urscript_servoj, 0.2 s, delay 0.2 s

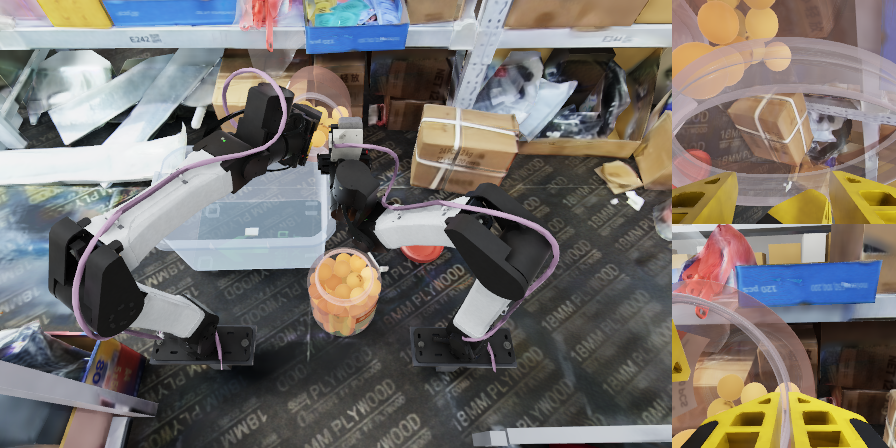R joints 51 94 44 58 49 -6, 362 -18 424, 100 3 9, 3 -100 -1, 3. L joints -34 78 67 -21 -4 -88, 355 46 427, 74 -40 -54, 43 -33 84, 47. Camera -197 -12 1011, 50 1 -86, 1 -100 0
servoj([0.8946, 1.6451, 0.7692, 1.0110, 0.8572, -0.0965]) # right
rq_move(246) # right
servoj([-0.5860, 1.3633, 1.1710, -0.3751, -0.0711, -1.5369]) # left
rq_move(128) # left

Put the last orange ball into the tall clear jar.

rq_move(255) # right
servoj([-0.5845, 1.3729, 1.1744, -0.3638, -0.0582, -1.5348]) # left
rq_move(127) # left
